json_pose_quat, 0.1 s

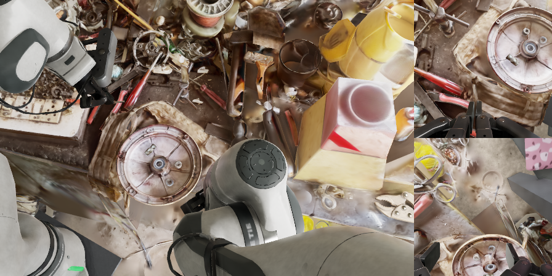R 270 55 133, 5 23 -97, -89 46 6, 89. L 361 376 120, 10 -28 -95, -90 -44 4, 7. Camera 46 -60 1013, 35 19 -92, 48 -88 0
{"right": {"position": [0.270, 0.055, 0.133], "rotation": [0.082, -0.514, 0.849, 0.088], "gripper": 0.089}, "left": {"position": [0.361, 0.376, 0.120], "rotation": [0.095, 0.840, -0.522, 0.118], "gripper": 0.007}}

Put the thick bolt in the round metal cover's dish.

{"right": {"rotation": [0.081, -0.514, 0.849, 0.088]}, "left": {"position": [0.357, 0.340, 0.109], "rotation": [0.103, 0.848, -0.509, 0.106], "gripper": 0.000}}
